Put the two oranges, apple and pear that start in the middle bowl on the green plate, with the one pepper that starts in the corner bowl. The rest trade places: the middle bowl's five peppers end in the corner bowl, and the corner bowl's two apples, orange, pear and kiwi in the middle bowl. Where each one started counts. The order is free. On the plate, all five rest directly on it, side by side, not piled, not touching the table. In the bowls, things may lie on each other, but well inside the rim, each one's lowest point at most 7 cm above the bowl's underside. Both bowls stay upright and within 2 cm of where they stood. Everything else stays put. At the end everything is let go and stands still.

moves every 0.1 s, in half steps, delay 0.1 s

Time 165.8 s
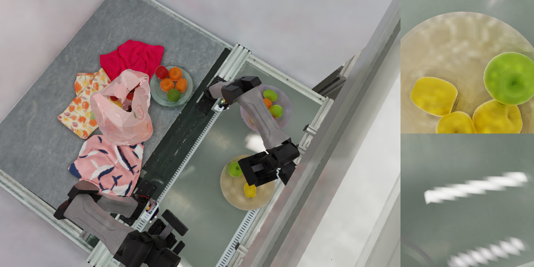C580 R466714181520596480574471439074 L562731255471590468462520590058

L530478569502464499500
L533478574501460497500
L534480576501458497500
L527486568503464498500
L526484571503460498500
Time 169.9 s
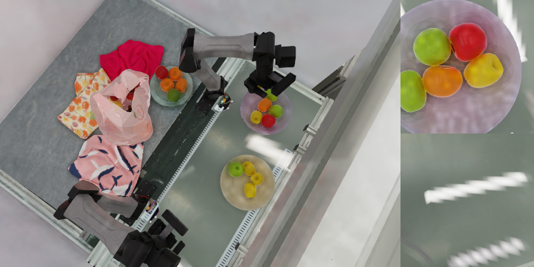C580 R466714181520596480574471439074 L557719340525592470424500435058

L495504503
L495504503
L495504503
L495504503
L495504503
L494504502
L494504502
L495504503
L495504503
L495504503
L499522498505488508500
L504542495510480512500
L507562489515468512500
L512570485518460510500
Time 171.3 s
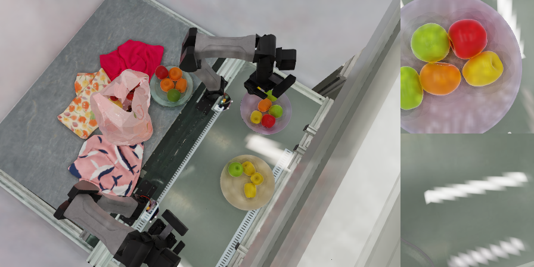C580 R466714181520596480574471439074 L556722339522594473427498432058

L519572481520452502500
L525572479521448496500
L526582481517452494500
L529584486515458493500
L528572492509466492500
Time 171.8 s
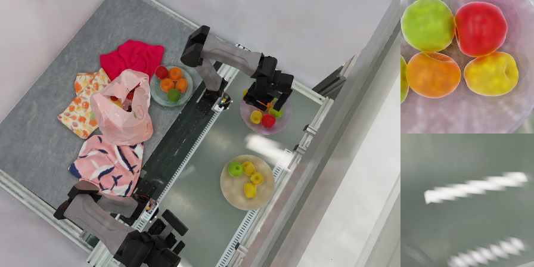C580 R466714181520596480574471439074 L556736334519597489442502418058

L528560492506476491500
L528550492502484489500
L525548494502492492500
L518538495501494494500
L517534496501496494500
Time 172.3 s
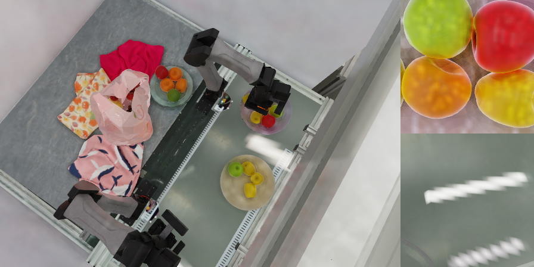C580 R466714181520596480574471439074 L558747333521598494452505413058

L514530496501496494500
L511530498
L507530500
L506526498
L503516501501500497500
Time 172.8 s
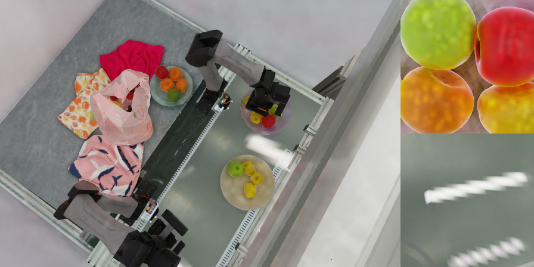C580 R466714181520596480574471439074 L560750333523597494453506412058

L498506501
L497504502
L497504502
L497504502
L497506502
L497504502
L497504502
L497504502
L497504502
L498504501
L497504502
L497504502
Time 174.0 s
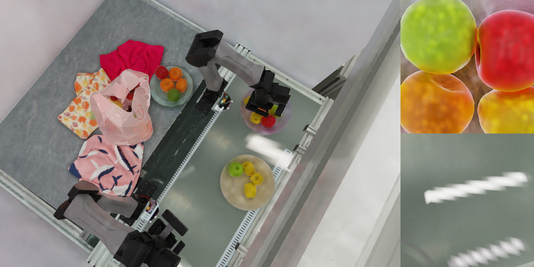C580 R466714181520596480574471439074 L560751332524597494452506412058

L497504502
L497502502
L497500502500500500517
L495500503500500500517
L492474503497500499512
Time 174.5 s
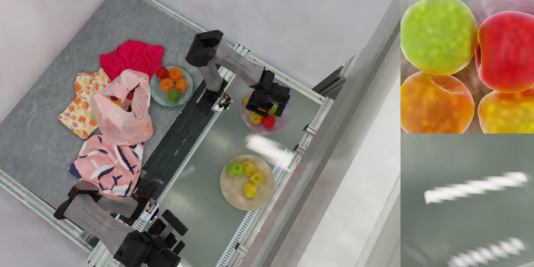C580 R466714181520596480574471439074 L560752332524597494452506412069

L490446504496502498500
L484418501
L482396497494498499500
L483390511494508499500
L478396526497520502500
